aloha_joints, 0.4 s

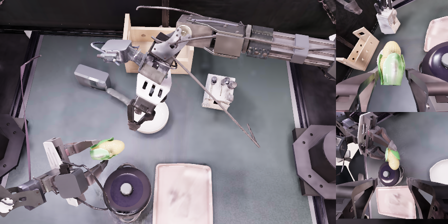R joints -13 15 -12 30 66 -5, 14 48 242, -39 45 -80, 86 -13 -49, 53. L joints -42 0 50 74 65 -97, -32 136 141, 62 -65 -44, -75 -34 -57, 44. Camera -248 -18 823, 43 0 -90, 3 -100 2
[-0.735, 0.003, 0.866, 1.296, 1.140, -1.689, 0.81, -0.220, 0.268, -0.205, 0.528, 1.158, -0.083, 0.99]

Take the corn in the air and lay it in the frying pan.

[-0.610, 0.063, 0.800, 1.584, 1.222, -1.402, 0.62, -0.220, 0.273, -0.210, 0.527, 1.155, -0.079, 1.00]
